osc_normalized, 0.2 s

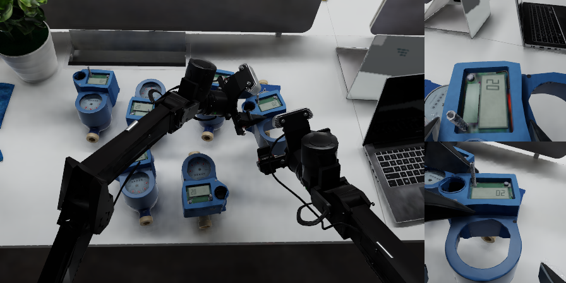R 408 -177 190, 83 20 -52, 30 -95 12, 87. L 505 -122 168, 26 -88 -40, -95 -30 4, 69. Camera -1 0 871, 50 -2 -87, 3 -100 4

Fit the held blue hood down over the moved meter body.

[0.070, 0.022, -0.111, 0.020, 0.016, 0.009, -1.00, 0.000, 0.000, 0.000, 0.000, 0.000, 0.000, -0.09]
